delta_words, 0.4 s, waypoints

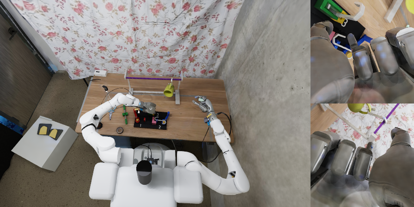R 307 1072 666, -84 28 46, -53 -30 -79, 42, tips -66 -135 238, -61 -187 238, -29 -143 139, -8 -144 135, 11 -149 126. L -40 1279 682, 0 84 54, 100 0 -1, 31, tips -65 147 221, -65 189 222, -33 154 124, -12 156 120, 8 162 113. Camera 1420, 0 86 51, 100 0 0

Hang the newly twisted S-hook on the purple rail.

R right 0 open 2t500500500i500501500r500500500 L right 22 down 1 away 10 tipaway 4 cw 3 tipleft 1 close 1
